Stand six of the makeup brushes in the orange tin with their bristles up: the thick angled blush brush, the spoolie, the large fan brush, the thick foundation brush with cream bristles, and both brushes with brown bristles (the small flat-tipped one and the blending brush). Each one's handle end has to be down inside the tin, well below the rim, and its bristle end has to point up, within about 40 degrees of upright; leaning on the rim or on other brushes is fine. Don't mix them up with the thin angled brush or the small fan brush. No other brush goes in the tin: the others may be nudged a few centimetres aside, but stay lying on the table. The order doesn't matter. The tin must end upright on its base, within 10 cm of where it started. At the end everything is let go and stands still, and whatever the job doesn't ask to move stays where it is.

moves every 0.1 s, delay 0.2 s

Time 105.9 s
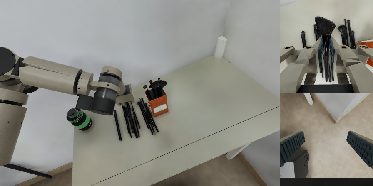C549 R614713223514595529592498462076e588622140 L453629345482591538598514515012e410531312 E525553

L529435509534510504490e532494484
L538432501533511499490e530495483
L542433492531512495490e528496483
L541437483528512491490e525497483
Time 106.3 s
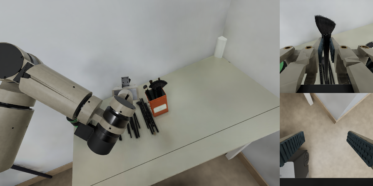C549 R614713223514595529592498462076e588622140 L462603350481558579598518510012e423529306 E525553

L537445478523512490490e521498485
L531456477518510490490e517499487
L522468480513507492490e513500490
L513482487507505495490e507500494
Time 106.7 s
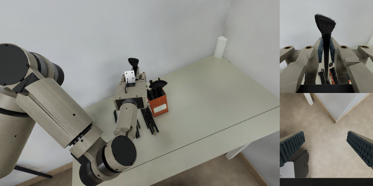C549 R614713223514595529592498462076e588622140 L479577343502523597600503497012e433527299 E525553

L505494495502502498490e502499498
hold
hold
hold
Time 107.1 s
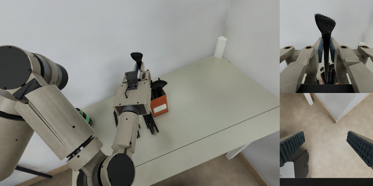C549 R614713223514595529592498462076e588622140 L483570338508514599600497492012e436528297 E525553

hold
L503504503
L506509506
L507510506
L507510506e501516505
L507510506e500518506
L506512507
